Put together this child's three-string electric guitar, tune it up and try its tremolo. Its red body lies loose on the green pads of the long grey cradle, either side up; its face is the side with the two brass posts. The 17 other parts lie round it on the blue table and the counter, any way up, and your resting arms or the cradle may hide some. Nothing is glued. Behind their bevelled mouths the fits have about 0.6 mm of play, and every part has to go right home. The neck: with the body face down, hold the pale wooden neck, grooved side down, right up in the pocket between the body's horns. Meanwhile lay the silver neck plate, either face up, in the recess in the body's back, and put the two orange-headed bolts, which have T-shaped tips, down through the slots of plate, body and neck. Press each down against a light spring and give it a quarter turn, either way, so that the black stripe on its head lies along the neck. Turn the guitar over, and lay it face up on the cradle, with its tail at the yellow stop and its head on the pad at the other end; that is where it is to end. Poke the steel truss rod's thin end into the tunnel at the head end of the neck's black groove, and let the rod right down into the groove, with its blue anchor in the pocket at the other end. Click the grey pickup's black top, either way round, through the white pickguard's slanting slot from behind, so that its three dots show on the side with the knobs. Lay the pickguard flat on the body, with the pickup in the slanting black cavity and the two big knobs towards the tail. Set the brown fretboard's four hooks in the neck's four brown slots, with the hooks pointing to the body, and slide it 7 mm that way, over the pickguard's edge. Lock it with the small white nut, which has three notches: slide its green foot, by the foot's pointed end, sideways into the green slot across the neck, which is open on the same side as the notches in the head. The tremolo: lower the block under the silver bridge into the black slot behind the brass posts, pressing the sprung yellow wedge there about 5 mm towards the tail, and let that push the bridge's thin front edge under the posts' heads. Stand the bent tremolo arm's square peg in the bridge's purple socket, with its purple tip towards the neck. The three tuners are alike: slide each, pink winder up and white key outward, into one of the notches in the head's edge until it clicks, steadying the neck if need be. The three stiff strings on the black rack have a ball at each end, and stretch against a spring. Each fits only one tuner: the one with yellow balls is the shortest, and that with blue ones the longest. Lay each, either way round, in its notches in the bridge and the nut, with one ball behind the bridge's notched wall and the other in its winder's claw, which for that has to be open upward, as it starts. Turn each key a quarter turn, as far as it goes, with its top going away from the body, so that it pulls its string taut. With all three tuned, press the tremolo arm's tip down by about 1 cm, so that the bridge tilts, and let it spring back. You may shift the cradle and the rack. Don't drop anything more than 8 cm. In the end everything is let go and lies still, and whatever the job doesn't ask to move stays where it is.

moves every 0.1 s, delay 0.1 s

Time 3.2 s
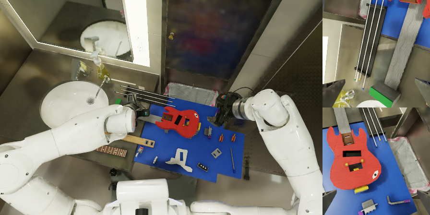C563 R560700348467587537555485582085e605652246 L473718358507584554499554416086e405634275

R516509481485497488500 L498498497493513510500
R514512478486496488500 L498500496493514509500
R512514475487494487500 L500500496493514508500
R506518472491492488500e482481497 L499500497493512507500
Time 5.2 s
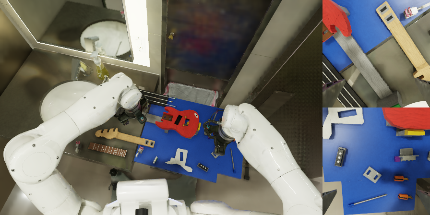C563 R565718319502600508525491596085e588630240 L474720348503599511421509439086e421630281

hold
hold
hold
hold
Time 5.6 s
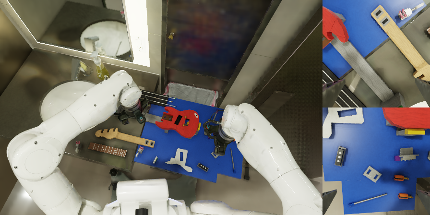C563 R565718319502600508526491596085e587629240 L475721348503600509418507443086e421631283

hold
hold
hold
L514505501501507500500
L528510502503514500500
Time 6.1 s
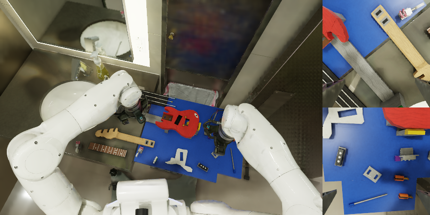C563 R565718319502600508526491596085e587629240 L476721349503600509417507444086e422631283

L522508500502511500500
L521508500502511501500
L528511501503514501500
L522508499502510500500
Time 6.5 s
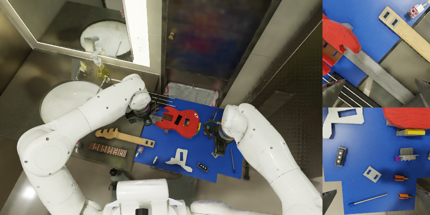C563 R565718319502600508526491596085e587629240 L486725350504599513409509460086e427632286

L520507501502510501494
L528510502504515502494
L523508500502511501500
L521508500502510501500
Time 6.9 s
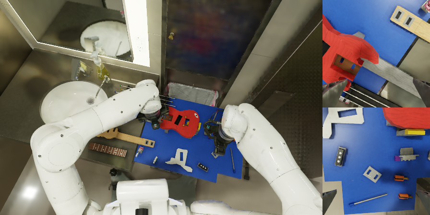C563 R565718319502600508526491596085e587629240 L496728350505599516403508477081e434633289

L528510503504514501500
L522508499502510501500
L520507501502509501500e510509508
L528509503504514502500e515511510
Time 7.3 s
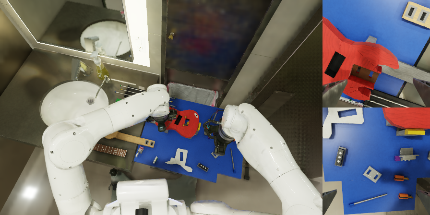C563 R565718319502600508526491596085e587629240 L505731351506598520401507493081e440635292

L523509499502511501500
L520507500502509501500
L520507503503510502500
L522508500502510501500
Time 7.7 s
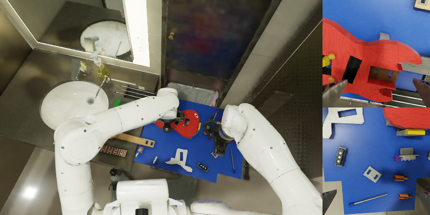C563 R565718319502600508526491596085e587629240 L515735352507597523401505509081e445638294

L512504501501505500500
L510503501501504501500
L511503501502506501500
L511504500501506501500
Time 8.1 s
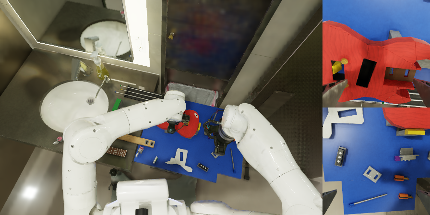C563 R565718319502600508526491596085e587629240 L521737352508597525402503519081e449640295

L508503500501504501500
L508503500501503501500
L507502501501503501500
L506502501501503500500
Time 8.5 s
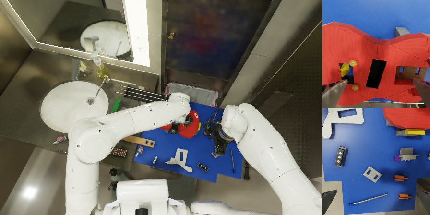C563 R565718319502600508526491596085e587629240 L524738353508596526403501525081e452641296

L506502501501503500500
L504502499
L502501499
Le498504503
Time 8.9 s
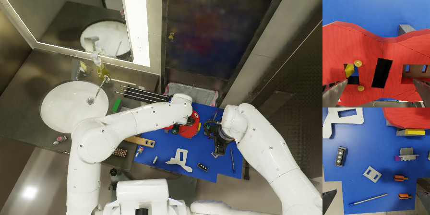C563 R565718319502600508526491596085e587629240 L526739353508596527404500528081e454642296

Le498504503
hold
hold
hold
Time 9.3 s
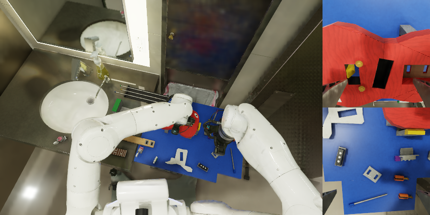C563 R565718319502600508526491596085e587629240 L527739353508596526404500528081e453643297

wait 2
L501509503
L502517505
L501519504
L500515504
L501512503
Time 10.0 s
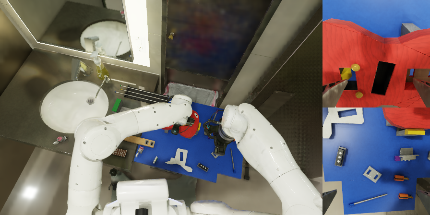C563 R565718319502600508526491596085e587629240 L527744354508596526404501528081e454646299

L501511502
L501508502e498509506
L500507502e497509506
L501507501
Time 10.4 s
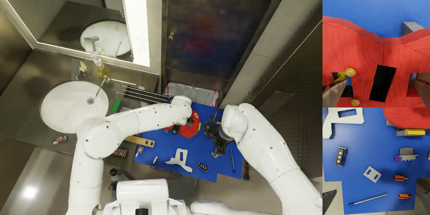C563 R565718319502600508526491596085e587629240 L527748356508596527404500528081e455648300

L501507501
L501507501
L501505500
L500503500
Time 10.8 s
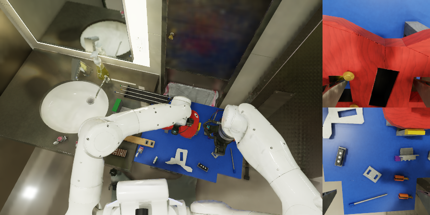C563 R565718319502600508526491596085e587629240 L527750356508596526404501528081e455650301

hold
hold
hold
L500501500500500500460
L500501500500500500460
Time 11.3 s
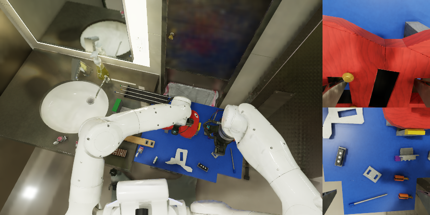C563 R565718319502600508526491596085e587629240 L527751356508596526404501528074e455650302

L500500500500500500460
L500500500500500500460
L500500500500500500460
hold
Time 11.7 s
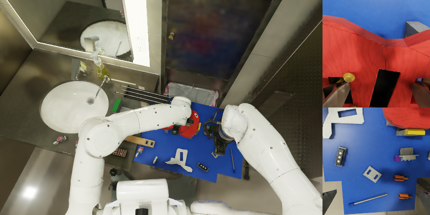C563 R565718319502600508526491596085e587629240 L527751356508596526404501528067e455650301

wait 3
L500496500
L500492500
L500482500
L502473501
L502479503
L502491502
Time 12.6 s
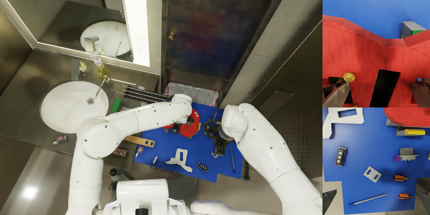C563 R565718319502600508526491596085e587629240 L527745356508596526404500528067e454648300

L501497500
L501497500
L501497500
L501497500
L501498500
hold
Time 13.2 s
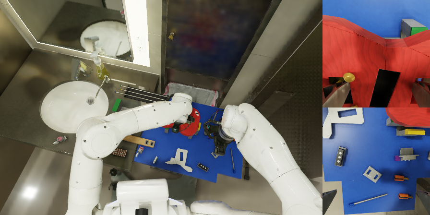C563 R565718319502600508526491596085e587629240 L527744356508596526404500528067e454647300

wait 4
L500496499500505496490
L499492498500509493490
L497491498501510492490
L499493495501511492490
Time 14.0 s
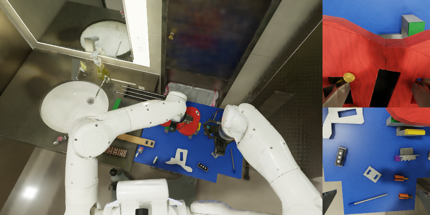C563 R565718319502600508526491596085e587629240 L527741356517595526407507536067e447646300

R496499500499503504500 L499493494501511492490
R491498500499506509500 L500493494502511491490
R490498501499507512500 L500493494502511491490
R490498501498507512500 L500494494502510491490
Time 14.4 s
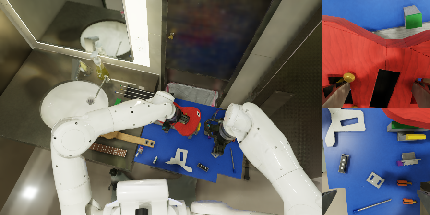C563 R563718319495600507531495595085e588630240 L527737356533591526415517550067e434646300

R490498502498507511494e505505501 L500493494502510491490
R490498502498507511494e505504501 L500493494503510491490
R491498502498507511495 L500493494503510491490
R491498501497507511500 L500493494503509491490
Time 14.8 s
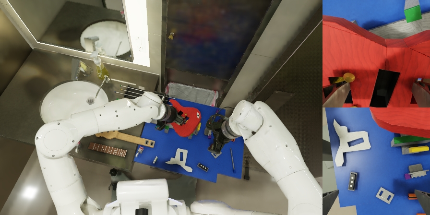C563 R558717319479598506540503592080e591633240 L526733354548584524426524563067e422649300

R490498501497507512500 L500493495504509491490
R490498501496507512500 L501492495505509490490
R490498501496507511495 L500492494505509490490
R490498502496506511495 L500492493505509491490
